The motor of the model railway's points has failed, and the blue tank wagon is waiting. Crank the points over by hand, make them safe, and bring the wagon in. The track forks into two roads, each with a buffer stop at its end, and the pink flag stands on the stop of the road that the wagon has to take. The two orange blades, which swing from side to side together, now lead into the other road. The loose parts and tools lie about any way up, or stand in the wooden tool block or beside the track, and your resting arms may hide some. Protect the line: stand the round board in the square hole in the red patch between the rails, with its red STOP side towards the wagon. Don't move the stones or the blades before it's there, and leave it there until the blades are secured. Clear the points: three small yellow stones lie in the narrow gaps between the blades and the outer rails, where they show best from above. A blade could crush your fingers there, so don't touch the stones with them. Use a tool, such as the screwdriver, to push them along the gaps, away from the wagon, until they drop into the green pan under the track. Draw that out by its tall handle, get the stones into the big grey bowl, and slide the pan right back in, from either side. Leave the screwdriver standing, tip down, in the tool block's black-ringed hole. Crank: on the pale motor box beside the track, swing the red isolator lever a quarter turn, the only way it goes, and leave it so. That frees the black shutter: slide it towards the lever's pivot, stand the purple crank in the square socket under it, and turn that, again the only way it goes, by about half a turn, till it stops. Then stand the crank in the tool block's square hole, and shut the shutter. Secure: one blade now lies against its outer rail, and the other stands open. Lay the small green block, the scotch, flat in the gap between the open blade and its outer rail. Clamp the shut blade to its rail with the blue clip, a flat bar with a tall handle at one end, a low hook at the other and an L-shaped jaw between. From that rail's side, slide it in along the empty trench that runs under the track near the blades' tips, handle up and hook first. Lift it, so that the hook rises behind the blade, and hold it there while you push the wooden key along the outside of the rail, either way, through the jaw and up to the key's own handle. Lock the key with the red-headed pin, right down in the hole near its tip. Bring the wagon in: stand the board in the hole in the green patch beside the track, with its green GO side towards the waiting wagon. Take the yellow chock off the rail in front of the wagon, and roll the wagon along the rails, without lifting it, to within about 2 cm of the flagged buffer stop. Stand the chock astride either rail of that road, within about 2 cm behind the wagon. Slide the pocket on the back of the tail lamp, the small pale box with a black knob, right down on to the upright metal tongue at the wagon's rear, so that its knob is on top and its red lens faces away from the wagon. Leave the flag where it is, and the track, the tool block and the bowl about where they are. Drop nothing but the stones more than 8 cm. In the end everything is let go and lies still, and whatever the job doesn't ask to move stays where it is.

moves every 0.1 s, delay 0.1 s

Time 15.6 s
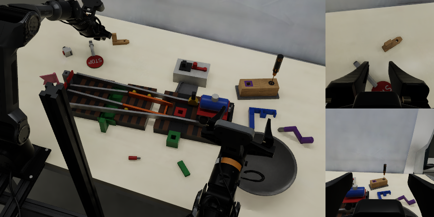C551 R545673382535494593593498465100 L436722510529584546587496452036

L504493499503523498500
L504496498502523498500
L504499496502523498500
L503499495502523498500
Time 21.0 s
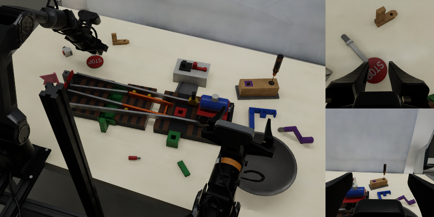C551 R545673382535494593593498465100 L433728494525589537592491461036

L496489515503477502500
L497489516503477501500
L498492514501477501500
L497495513500477502500
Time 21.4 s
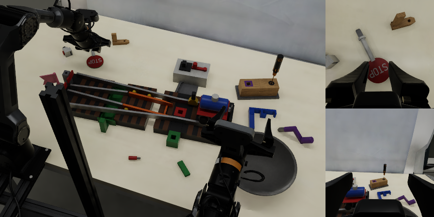C551 R545673382535494593593498465100 L432727497511590541599494487036

L497497513500477502500
L496497513501477502500
L497499513502482502500
L499500513502488501500
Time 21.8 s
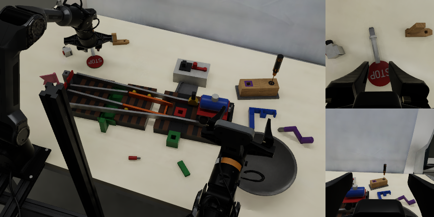C551 R545673382535494593593498465100 L431728498497592539599497514036

L500500513502492500500
L501500512503494500500
L501500512503494500500
L501500512503494501500
